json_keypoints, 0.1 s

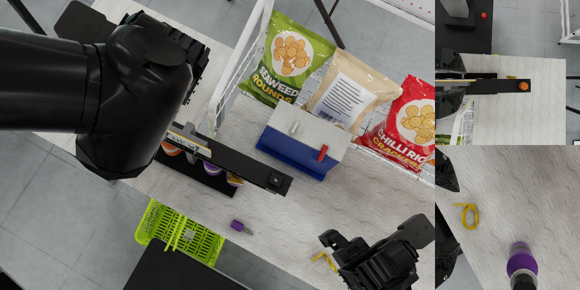R 311 -204 92, 1 -1 -100, -51 -86 0, 80. L 364 231 347, 0 24 -97, 100 1 0, 24. Camera 208 27 975, 23 12 -96, 46 -89 0
{"right": {"points": [310.0, -202.9, 211.5, 336.3, -160.4, 91.4, 285.5, -247.0, 91.7]}, "left": {"points": [364.9, 201.8, 463.4, 386.4, 231.2, 347.0, 342.4, 230.8, 347.1]}}

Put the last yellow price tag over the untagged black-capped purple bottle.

{"right": {"points": [309.2, -202.2, 201.8, 335.7, -159.7, 81.7, 284.8, -246.5, 82.0]}, "left": {"points": [364.7, 201.9, 463.7, 386.8, 231.3, 347.3, 341.7, 230.9, 347.3]}}
